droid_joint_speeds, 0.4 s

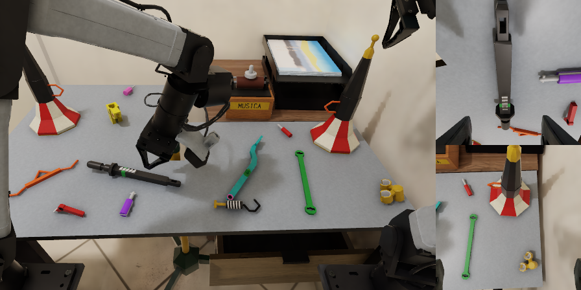R joints -12 76 99 -84 -5 -12, 274 -353 318, 49 -1 -87, 1 -100 2, 98. L joints -50 113 86 -78 -18 49, 238 107 80, 7 39 -92, -98 20 1, 53. Camera -166 -14 465, 75 -2 -66, -1 -100 3

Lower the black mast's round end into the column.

[0.00, 0.00, 0.00, 0.00, 0.00, 0.00, 0.00, 0.00, 0.00, -0.11, 0.14, 0.01, 0.01, 0.47]
